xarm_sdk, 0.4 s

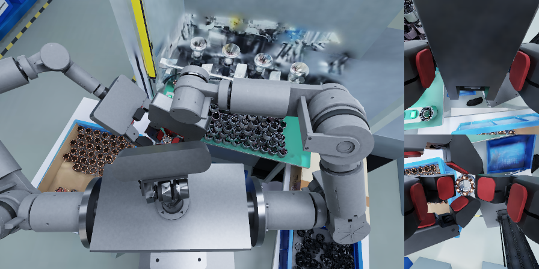R 364 54 368, 9 22 -97, -36 -90 -24, 3. L 361 49 380, -27 -67 -69, -91 41 -3, 20. Base. Head 7 48. Camera -23 -49 1216, 45 -3 -89, -1 -100 2
right.set_servo_cartesian([363.9, 53.7, 368.2, -166.3, -0.3, -22.0])
right.set_gripper_position(23)
left.set_servo_cartesian([361.2, 48.8, 379.9, -177.2, -46.3, -116.1])
left.set_gripper_position(157)
base.move(0.0, 0.0, 0.0)
head.move(7.0, 47.9)

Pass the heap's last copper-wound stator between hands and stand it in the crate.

right.set_servo_cartesian([359.7, 48.6, 364.9, -167.2, -0.2, -21.9])
right.set_gripper_position(714)
left.set_servo_cartesian([360.7, 47.9, 380.7, -177.3, -46.4, -116.1])
left.set_gripper_position(46)
head.move(6.9, 47.9)
